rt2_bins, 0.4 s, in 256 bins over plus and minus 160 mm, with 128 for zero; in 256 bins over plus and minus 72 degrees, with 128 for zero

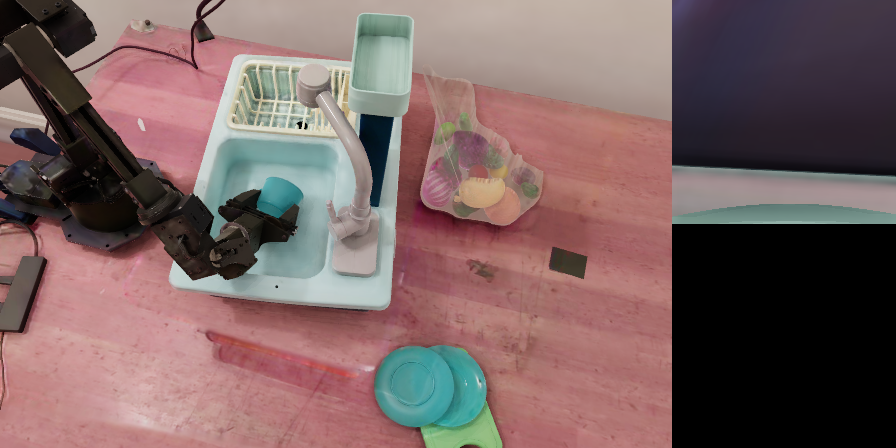R 251 10 84, 15 81 -56, -98 19 1, 53. Camera 419 -315 663, -12 48 -87, 97 24 0

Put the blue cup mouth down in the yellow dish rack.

0 129 130 127 129 128 128 31
